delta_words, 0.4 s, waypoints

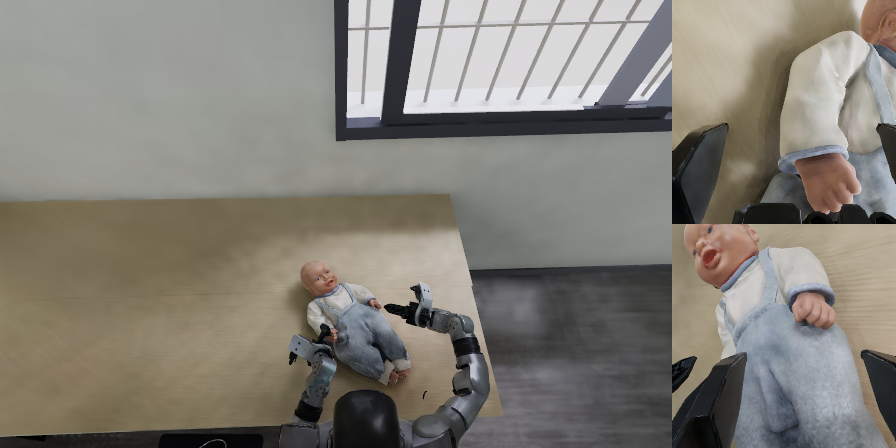R 159 1094 455, -67 58 46, 71 69 16, 64. L -72 1143 382, -17 68 71, 47 -58 67, 81. Camera 1227, -1 82 57, 100 1 0

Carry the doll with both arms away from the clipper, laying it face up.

R open 1 L right 16 up 5 near 2 cw 2 tipright 2
